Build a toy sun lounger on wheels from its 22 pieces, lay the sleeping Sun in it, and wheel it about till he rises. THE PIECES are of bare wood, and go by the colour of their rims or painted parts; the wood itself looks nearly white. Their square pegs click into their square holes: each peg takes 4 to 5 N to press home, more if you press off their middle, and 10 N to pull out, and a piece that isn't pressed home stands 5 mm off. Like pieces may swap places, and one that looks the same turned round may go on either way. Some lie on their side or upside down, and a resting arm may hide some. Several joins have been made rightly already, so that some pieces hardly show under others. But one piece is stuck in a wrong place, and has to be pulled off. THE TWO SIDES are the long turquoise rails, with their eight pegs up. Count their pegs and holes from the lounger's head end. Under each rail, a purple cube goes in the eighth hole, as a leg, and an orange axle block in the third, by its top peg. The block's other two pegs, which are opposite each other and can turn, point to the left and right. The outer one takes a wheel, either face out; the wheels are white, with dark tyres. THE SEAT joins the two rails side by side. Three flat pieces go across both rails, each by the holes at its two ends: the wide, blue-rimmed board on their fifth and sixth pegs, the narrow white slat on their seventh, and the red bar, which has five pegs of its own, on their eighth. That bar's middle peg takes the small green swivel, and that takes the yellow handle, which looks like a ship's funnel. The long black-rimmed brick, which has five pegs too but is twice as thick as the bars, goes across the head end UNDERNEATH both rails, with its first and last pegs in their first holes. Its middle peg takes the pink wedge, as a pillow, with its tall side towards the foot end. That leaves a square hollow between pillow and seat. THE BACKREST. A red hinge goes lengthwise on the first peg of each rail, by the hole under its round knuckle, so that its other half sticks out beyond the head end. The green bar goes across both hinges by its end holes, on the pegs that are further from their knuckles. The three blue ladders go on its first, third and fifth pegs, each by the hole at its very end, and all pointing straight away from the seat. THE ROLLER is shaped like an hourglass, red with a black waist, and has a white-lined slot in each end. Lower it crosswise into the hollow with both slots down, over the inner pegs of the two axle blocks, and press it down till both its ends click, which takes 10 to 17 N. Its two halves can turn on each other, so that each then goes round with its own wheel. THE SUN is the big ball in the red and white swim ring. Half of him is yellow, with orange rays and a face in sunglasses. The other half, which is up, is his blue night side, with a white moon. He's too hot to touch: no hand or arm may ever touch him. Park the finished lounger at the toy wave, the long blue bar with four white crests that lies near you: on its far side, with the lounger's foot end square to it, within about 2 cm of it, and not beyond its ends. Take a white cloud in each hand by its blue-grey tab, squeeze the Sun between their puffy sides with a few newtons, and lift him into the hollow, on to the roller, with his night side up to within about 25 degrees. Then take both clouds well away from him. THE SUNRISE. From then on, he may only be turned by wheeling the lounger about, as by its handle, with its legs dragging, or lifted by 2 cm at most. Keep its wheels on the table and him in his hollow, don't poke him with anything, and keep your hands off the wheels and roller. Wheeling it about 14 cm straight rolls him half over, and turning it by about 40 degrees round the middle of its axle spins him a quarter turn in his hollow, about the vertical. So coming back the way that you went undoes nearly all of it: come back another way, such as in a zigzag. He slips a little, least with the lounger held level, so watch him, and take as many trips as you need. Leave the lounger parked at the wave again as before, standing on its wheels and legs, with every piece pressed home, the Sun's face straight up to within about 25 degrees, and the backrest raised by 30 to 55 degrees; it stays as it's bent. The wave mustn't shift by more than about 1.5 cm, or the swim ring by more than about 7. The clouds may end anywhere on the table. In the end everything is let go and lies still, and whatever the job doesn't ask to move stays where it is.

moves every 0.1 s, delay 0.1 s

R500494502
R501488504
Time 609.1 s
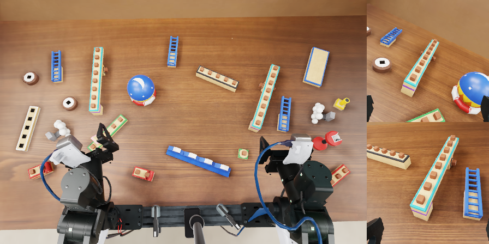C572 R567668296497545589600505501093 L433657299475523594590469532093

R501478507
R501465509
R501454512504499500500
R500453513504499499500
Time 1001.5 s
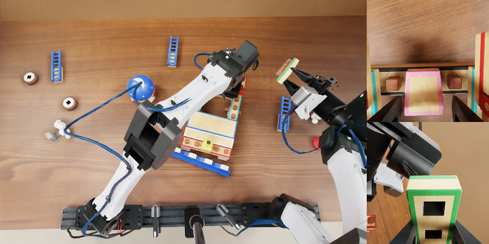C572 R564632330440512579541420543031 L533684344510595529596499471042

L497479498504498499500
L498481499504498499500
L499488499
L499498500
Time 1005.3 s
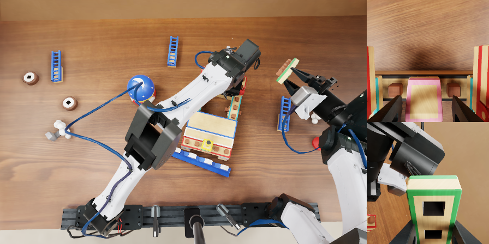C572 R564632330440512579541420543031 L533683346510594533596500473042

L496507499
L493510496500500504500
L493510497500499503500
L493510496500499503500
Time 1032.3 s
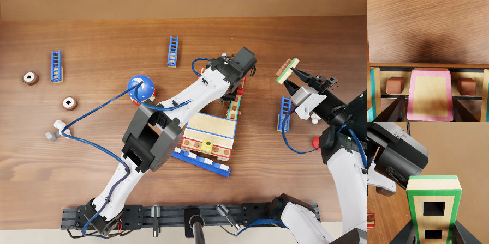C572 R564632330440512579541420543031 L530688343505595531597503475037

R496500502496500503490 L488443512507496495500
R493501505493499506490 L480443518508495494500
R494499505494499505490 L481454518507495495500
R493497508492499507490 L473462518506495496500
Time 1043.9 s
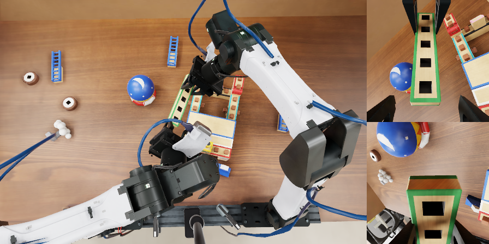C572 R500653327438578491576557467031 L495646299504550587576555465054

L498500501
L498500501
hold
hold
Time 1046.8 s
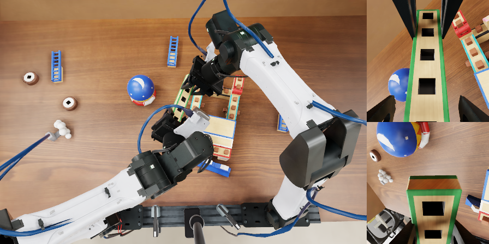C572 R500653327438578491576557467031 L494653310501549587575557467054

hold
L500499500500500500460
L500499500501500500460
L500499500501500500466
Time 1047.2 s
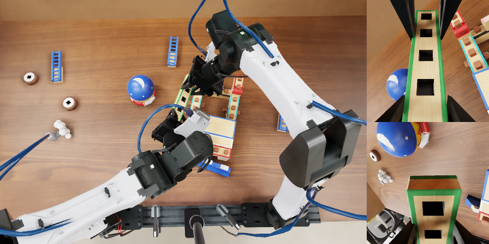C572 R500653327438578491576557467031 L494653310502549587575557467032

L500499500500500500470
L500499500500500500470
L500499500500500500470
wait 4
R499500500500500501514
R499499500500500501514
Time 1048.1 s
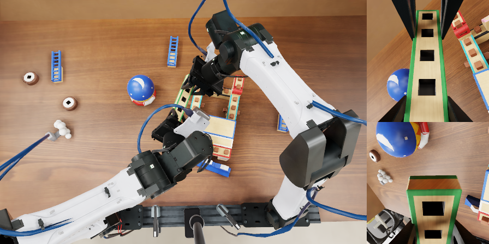C572 R500653327438578491576556467032 L494653310501549587575557467031

R499500500500500501512
hold
hold
hold
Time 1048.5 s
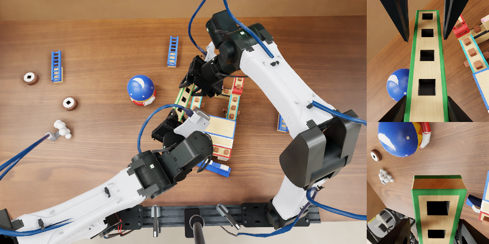C572 R500653327437577491575557467044 L494653310502549587575557467031

R505497500
R510493502500501499500
R513486502
R517480504
R519477506
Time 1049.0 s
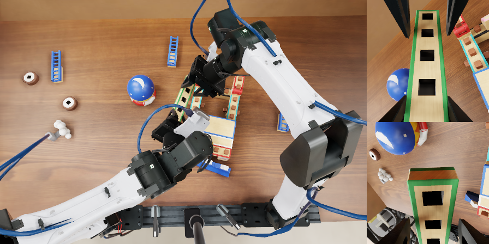C572 R502651326438578489575555465044 L494653310502549587575557467031

R518478505503499501500
R512484505504498501500
R506491503503498501500
R503496501502498500500
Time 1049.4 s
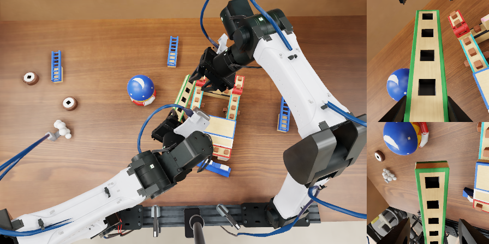C572 R506645327437578491575556464044 L494653310502549587575557467031

R502498501
R502498501
R502499501
R502500501
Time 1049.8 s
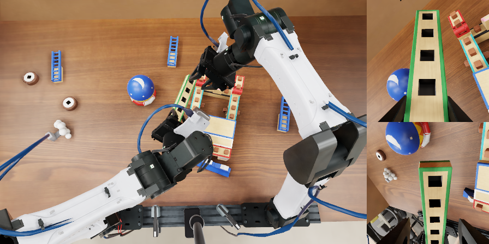C572 R506644328437577491575557466044 L494653310502549587575557467031

R502501501
R502501501
hold
hold
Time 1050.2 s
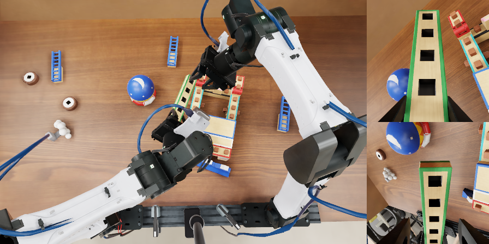C572 R507644328437577491575557467044 L494653310502549587575557467031

hold
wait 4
R501493500504497502512 L493493495498499495490
R502486499507494503512 L485487490496499491490
R504477497513490506506 L481481486494498483490
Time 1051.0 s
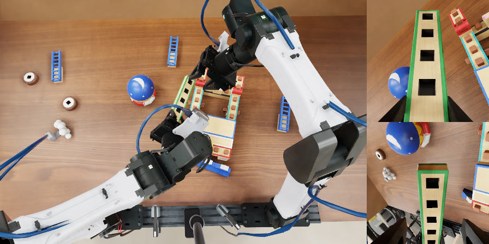C572 R507644328437577491575557468053 L492652309501550586575557466031

R504471496518487508500 L482481483491497478490
R504467493521485509500 L487487483489497476490
R504463490524484510500 L493491483487497474490
R504464488525483510500 L498495484485497475490
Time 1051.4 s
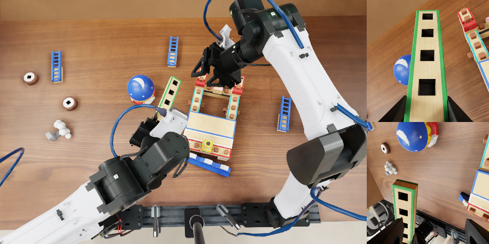C572 R509638328434575495575565487056 L483644304507557582586538466031

R505470488524483509500 L501497484484496475490
R505478487523483508500 L504498484484496475490
R505482487523483508500 L506499483484495475490
R505483485523483507500 L507499483483495475490
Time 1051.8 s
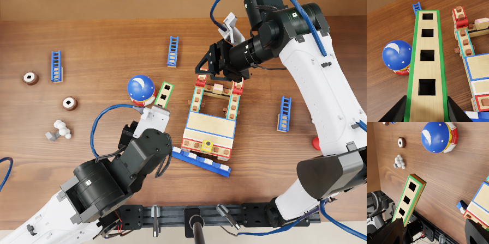C572 R511631327429570501570571512056 L480642299514564575593517468031

R505483484523483507500 L508498484483495476490
R504484484524484507500 L509498484482494476490
R504486484524484507500 L511498484482494477490
R504489483524485506500 L512499484481494477490
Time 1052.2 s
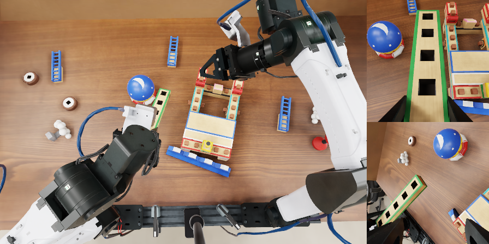C572 R513627325424565506562569538056 L479640295523571566596492475031

R505491483524485506500 L513499484481494478490
R505493482524485505500 L513498484480494478490
R505494482524485505500 L514497484480494479490
R504496482525485505500 L515496485480493479490
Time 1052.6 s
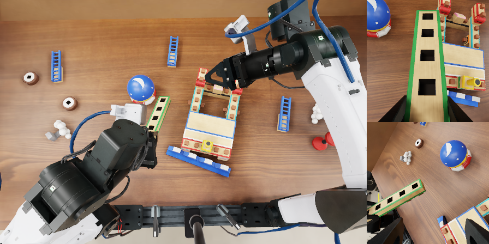C572 R515626322421560511553559561056 L480638291532576556594470486031

R504498481525485505500 L516497486479493480490
R504500480525486504500 L517498487478493481490
R504502480524486504500 L517498488477493481490
R504504480524487503500 L518497489477493481490
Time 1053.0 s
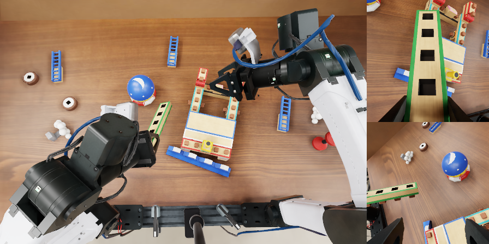C572 R517626320417554515542542580056 L482635288541578547588452502031

R504506481525487503500 L519496489477493482490
R503509480525487503500 L519496490477493482490
R503510480524487502500 L519495491477493482490
R503513479524487502500 L519495493476492482490
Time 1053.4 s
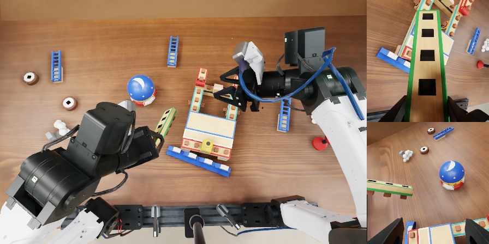C572 R519629316414548519532520593056 L485633286550579537578441520031

R503515480524488502500 L519495493475493483490
R500517480521489502500 L519494495475493483490
R496518481519490502500 L520494496475493483490
R492517485513492501500 L520493498475493483490
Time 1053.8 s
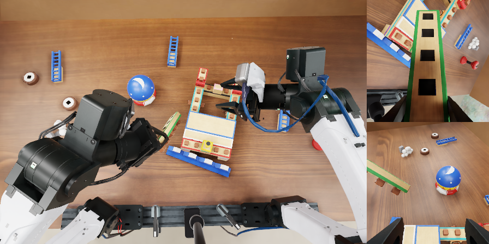C572 R520633313412543521522496597056 L488631286558577527566436540031

R488515487507494501500 L520494499474493484490
R490510489503496501500 L520494501474493484490
R493507488500497501500 L519494502474493484490
R497505489 L519494504473494484490
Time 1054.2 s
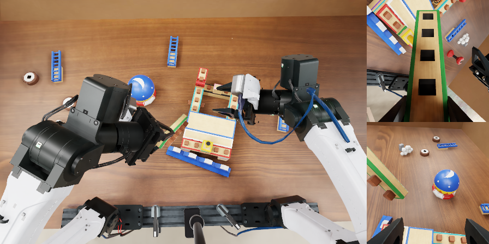C572 R518637313411540522518486598056 L492628287566573517553439559031

R497504490 L519494507473494484490
R497504490 L519495509473494484490
R497504490 L519495511473494484490
R498502492 L518495514473494483490
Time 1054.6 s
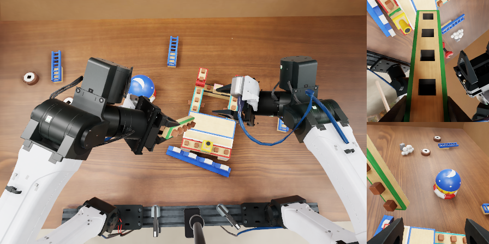C572 R518637312411540521517487598056 L496627291573568508539448576031

R498501495 L518496518473494483490
R499500497 L518500521473494484490
L518502524473495484490
L516505523476496485490
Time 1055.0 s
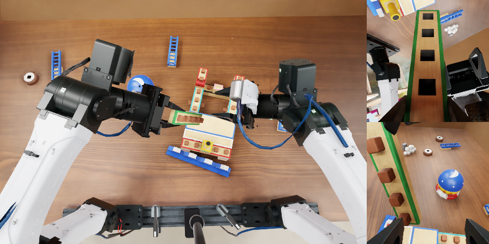C572 R517638310411540520516486598056 L499627299580560501527463589031

L514506521479497487490
L512505516483498489490
L510503512486499490490
L508503509488500491490
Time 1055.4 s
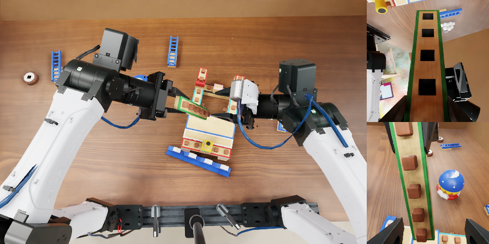C572 R517638310410540520516487598056 L502630306585553497519476595031

L507503508489500492490
L507504508490501493490
L507505507491501493490
L507505507491501493490
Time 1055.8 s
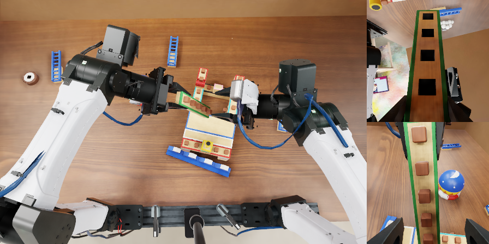C572 R517638310410540520516487598056 L503631309586550495517481597031

L507505507491500493490
L506504505492500494490
L505503502493501494490
L504502500493501495490
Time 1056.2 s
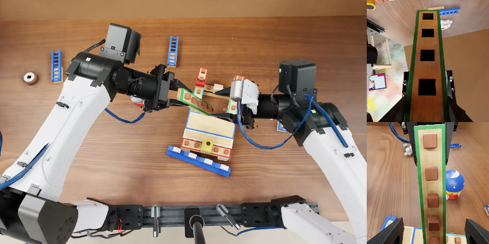C572 R517638310410540520516487598056 L504632311587549495515483597031

L504502500494502495490
L505503500494502495490
L505503500494502495490
L504502499495501496490
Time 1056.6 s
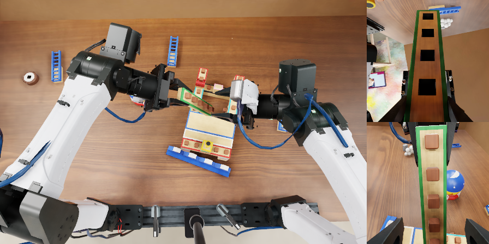C572 R517638310410540520516487598056 L504632312588547494515484598031

L502500498497501497490
L501500498
L500502499
L500503499
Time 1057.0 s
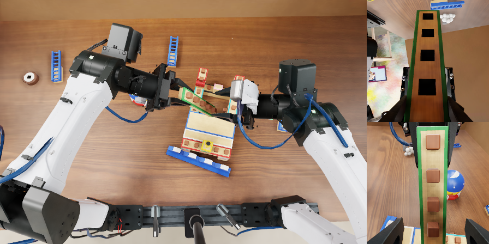C572 R517638310410540520516487598056 L505632311589544492516486598031

L500503499
L499503499
L500503499
L499503499
L499503499
L500503499
R496506501499501500500 L500502499
R492511502497501500500
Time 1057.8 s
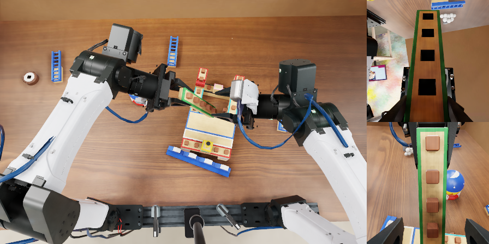C572 R517638310410540520516487598056 L505632311589544491516487598031

R490511503497501499500
R490509505497501499500
R490510507498502499500
R489513507497503498500
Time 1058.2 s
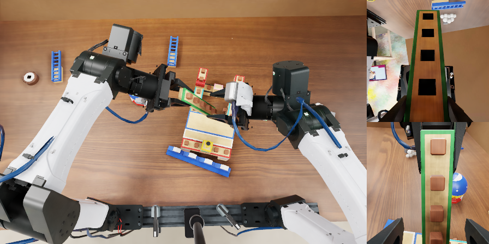C572 R514639310410538519515487598056 L505632311589544491516487598031

R488514507496503498500
R488513508496503498500
R492512508497503498500
R494512507497503498500
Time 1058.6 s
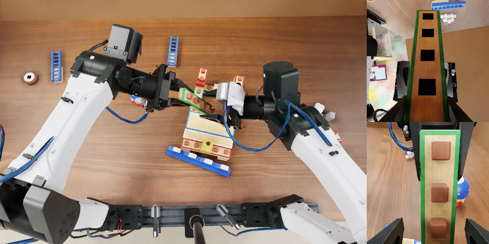C572 R510641310409538519515487598056 L505632311589544491516487598031

R494511507498503498500
R493511506498502498500
R494506506499502498500
R495502507501502499500
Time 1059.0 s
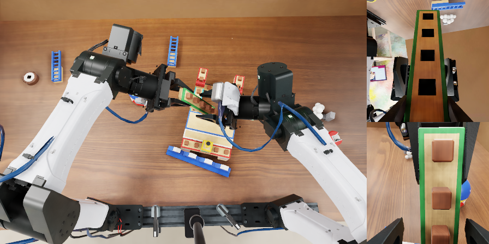C572 R508642311410538519515488598056 L505632311589544491516487598031

R497500507
R498502507
R499503506
R499503506
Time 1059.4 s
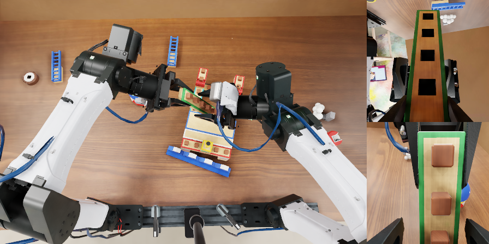C572 R507641311409538519515487598056 L505633311589544491516487598031

R499503506
R499503506
R499503505
R500501504
R500499502
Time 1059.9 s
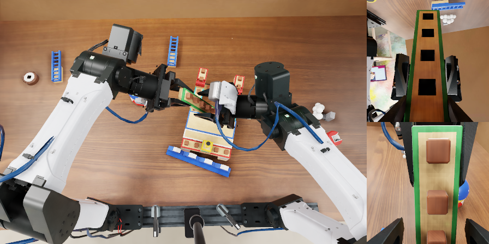C572 R507642312410539520516487598056 L505633311589544491516487598031

R500498501
R500498501
R500498501
R499498501
R499498501
R500498501
R500498500
R500497500
R500498500
R500498500501499500460
